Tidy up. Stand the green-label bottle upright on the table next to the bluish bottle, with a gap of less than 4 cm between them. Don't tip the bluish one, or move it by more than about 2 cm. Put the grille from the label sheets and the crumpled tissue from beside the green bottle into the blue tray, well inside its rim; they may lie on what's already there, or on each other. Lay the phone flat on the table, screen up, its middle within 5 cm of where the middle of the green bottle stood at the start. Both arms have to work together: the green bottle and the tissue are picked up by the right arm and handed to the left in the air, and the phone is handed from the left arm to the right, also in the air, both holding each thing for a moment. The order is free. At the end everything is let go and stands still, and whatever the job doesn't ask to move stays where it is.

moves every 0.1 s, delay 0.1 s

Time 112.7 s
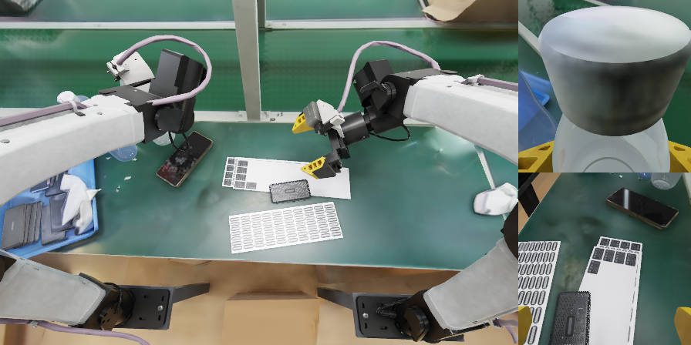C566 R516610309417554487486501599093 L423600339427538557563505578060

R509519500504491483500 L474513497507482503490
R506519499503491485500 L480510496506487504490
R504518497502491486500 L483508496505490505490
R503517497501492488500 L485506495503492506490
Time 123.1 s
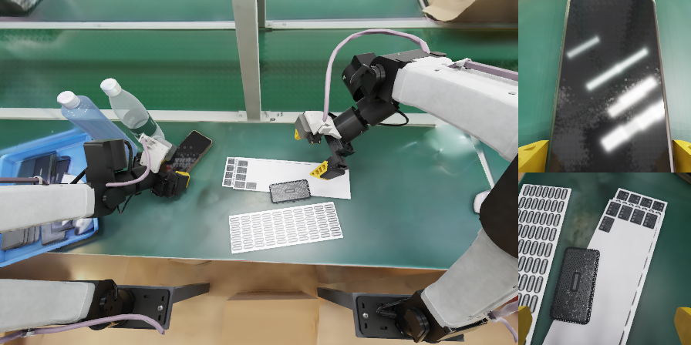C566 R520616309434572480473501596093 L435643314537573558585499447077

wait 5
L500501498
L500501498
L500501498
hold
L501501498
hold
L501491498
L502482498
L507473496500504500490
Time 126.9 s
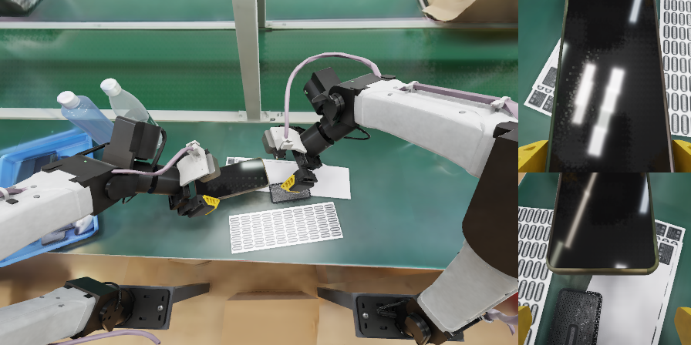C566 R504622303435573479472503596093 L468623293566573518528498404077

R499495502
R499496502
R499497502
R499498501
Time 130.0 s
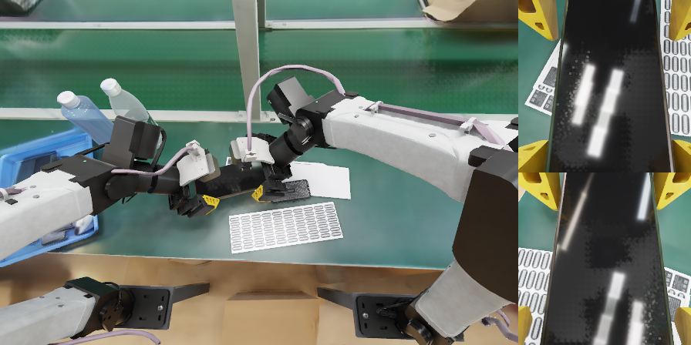C566 R488622298434573481473501596093 L468623293566573518528498404077

R500503500
R500503500
R500503499
R500502500
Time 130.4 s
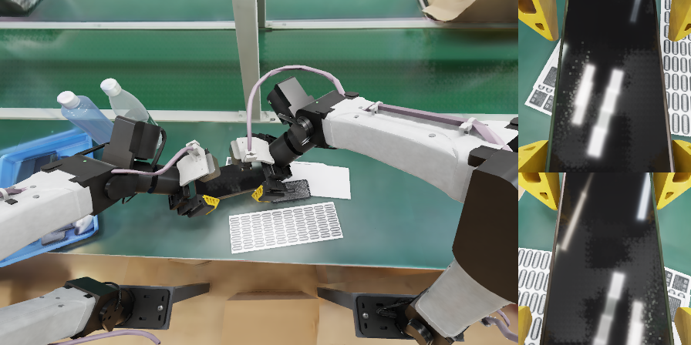C566 R488622298434573481473501596093 L468623293566573518528498404077

R500502500
hold
hold
hold
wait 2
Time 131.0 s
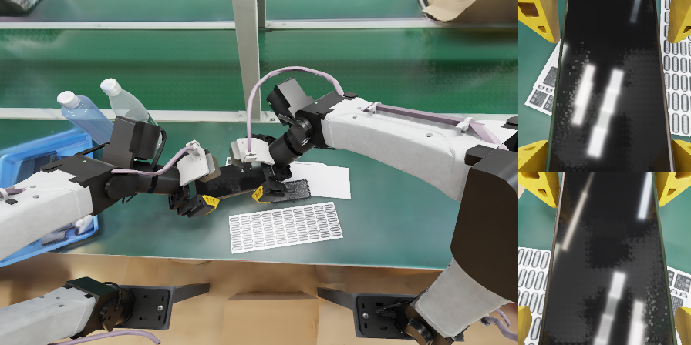C566 R488623298434573481473501596093 L468623293566573518528498404077

hold
R500499500500500500460
R500499500500500500460
R500499499499499500460
R500499499499499500460
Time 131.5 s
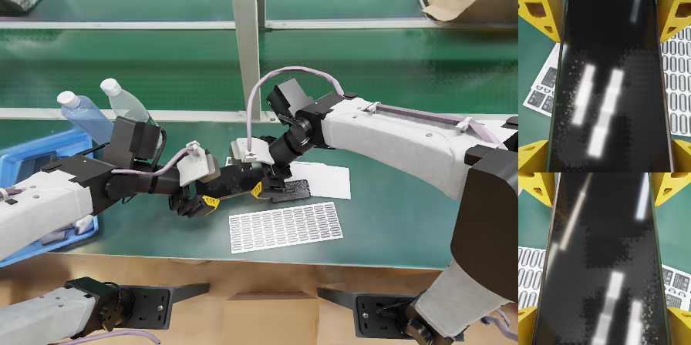C566 R488623298434573481473501596077 L468623293566573518528498404077

R499499500500499501460
hold
hold
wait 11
L500500501500500500518
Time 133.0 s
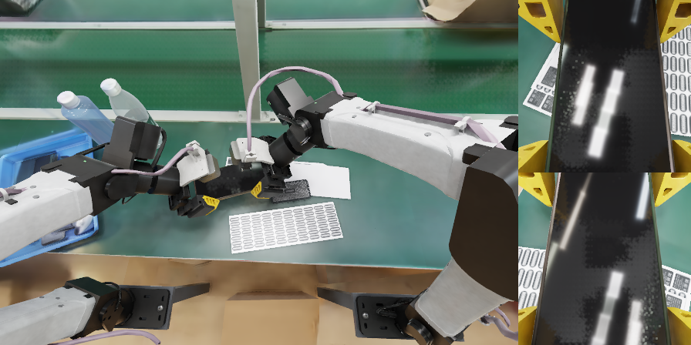C566 R488623298434573481473501596077 L468623293566573518528498404077

L500500500500500500518
L500500500500500500516
R499496502 L499504497
R499496502 L499505497
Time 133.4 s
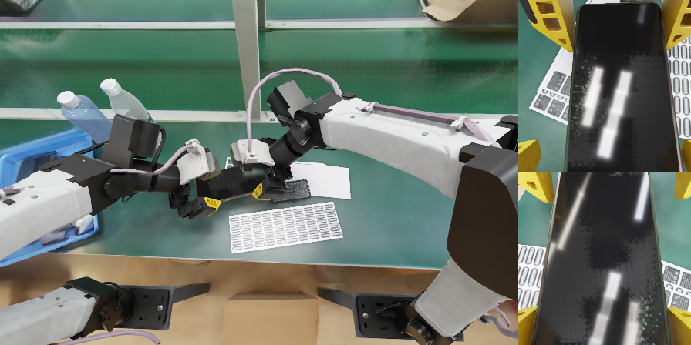C566 R488624298435573479472503596077 L469622294567572519528500404093

R499496502 L499504497
R510496505 L499504497
R521496508 L499504497
R540496513501505501490 L499504497
R556496519501510500490 L499504497
R563496519502518500490 L499504498
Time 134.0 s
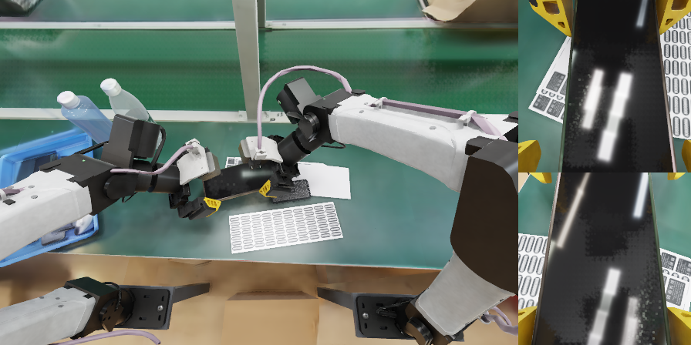C566 R495625300434573480475504597077 L469622294567572519528499404094

R560492517503524500490 L499504498
R551490515503529500490 L501504498
R546492513500533499490 L503504498499500503500
R545495511497536499490 L506505499498501504500
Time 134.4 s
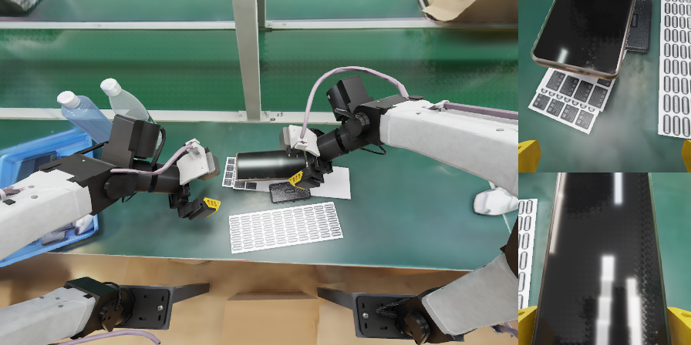C566 R515624308430571503502498600077 L469622294566573519528500404094

R546499511495538498490 L509504499498501505500
R547500512495540498490 L511502502498500506500
R547500513495541498490 L513501503499500506500
R547500512495541499490 L515502504499500507500
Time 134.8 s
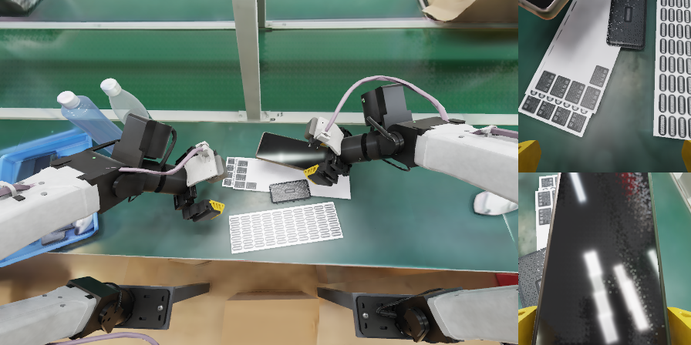C566 R526624312434571524532498595077 L471623293563576516526499403094

R547501513495541499490 L515503504498499509500
R547502513496542499490 L517503504498499510494
R547502514496543499490 L518503505499499510494
R548502513497543499490 L518503505499499511495
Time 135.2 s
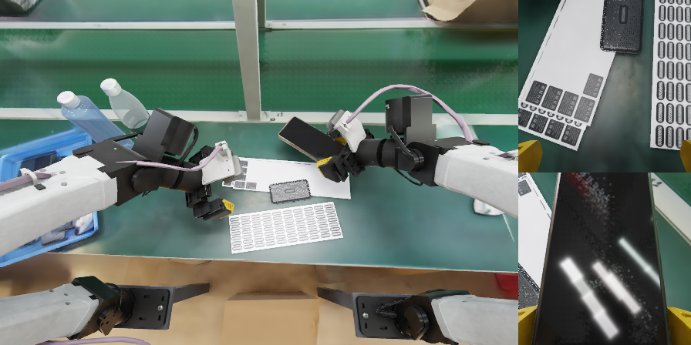C566 R539624316448572546567501575077 L478624293555583512523499403089

R549502513498544499490 L517504505499499511500
R549502513498545499490 L517504506499499511500
R549501513499545498490 L517503506499499510500
R550500512500546498490 L517503505499499510500
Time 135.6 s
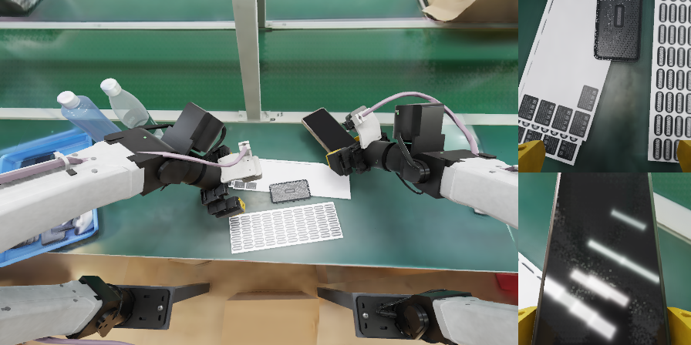C566 R548626320464573558586502550077 L483625293546588509521499402087

R551499512501546498490 L516503505500499509500
R550499511501547498490 L516503505500499509495
R550500510501547497490 L515504505500499509495
R549501511502547497490 L515504505500499509500
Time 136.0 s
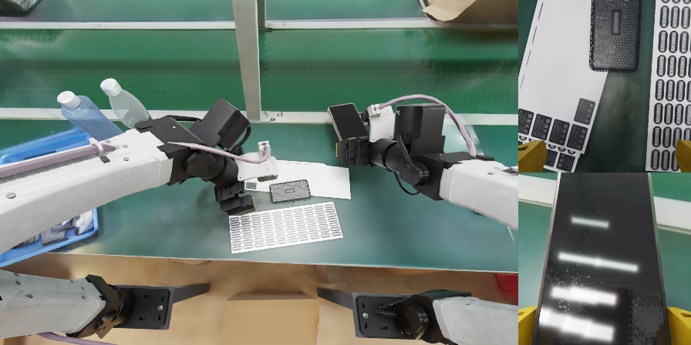C566 R559627323491575566599503511077 L489626294536593506520499402083

R549501512502548496490 L515504504500499508500
R546496515504547496490 L514503504500499508500
R544490517506547495490 L514503504500499508500
R543488516507547494490 L514503504500499508495
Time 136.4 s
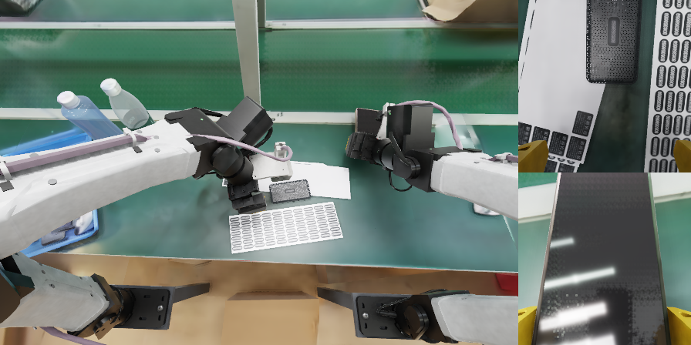C566 R568631325513578561597502477077 L493626294529596504519499402083

R543488514507547494490 L514504504500499507495
R543488513507547493490 L514504503500499507500
R542487513508547492490 L513504503500500507500
R543486513510546491490 L513504503500500507500
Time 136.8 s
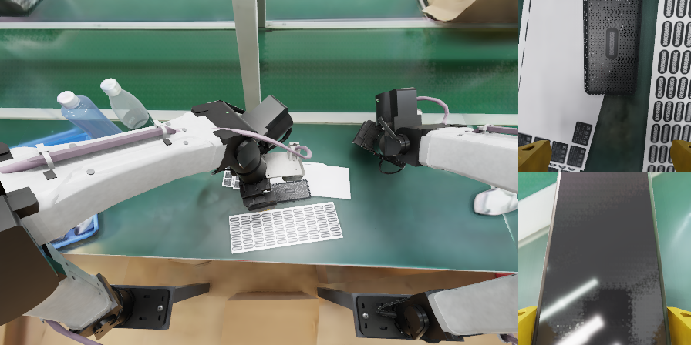C566 R577633328535581548582498442077 L497627294521598503518499402079

R543486513510546490490 L513505503500500507500
R545485511510546489490 L512505503500499507500
R544485512511546488490 L512505503500499506500
R547486512512546487490 L512505503500499506495
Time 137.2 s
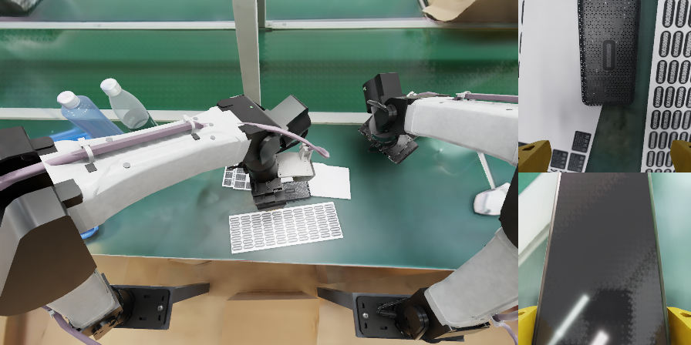C566 R583635330550582528555494417077 L501627294514599501517498401079

R548488512512545486490 L512505503500500506495
R548494511511540486490 L511505502500500506500
R547499511511535485490 L511505502501500506500
R543502507510526485490 L511505502501500506500
